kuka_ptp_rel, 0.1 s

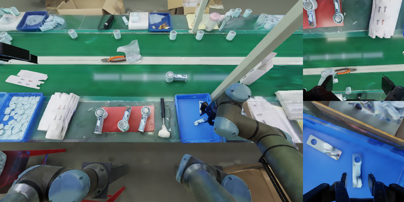R joints 66 -104 142 -129 -90 -137, 332 -306 71, 0 0 -100, -92 -40 0, 42. L joints 86 -121 103 -101 -89 -1, 379 417 475, 49 -1 -87, 4 100 1, 88. Camera 108 4 760, 43 1 -90, 3 -100 0

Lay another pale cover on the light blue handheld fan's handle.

R: PTP_REL {A1 0.06, A2 -0.05, A3 0.12, A4 -0.20, A5 0.10, A6 -0.08}
R: GRIP(42.3)
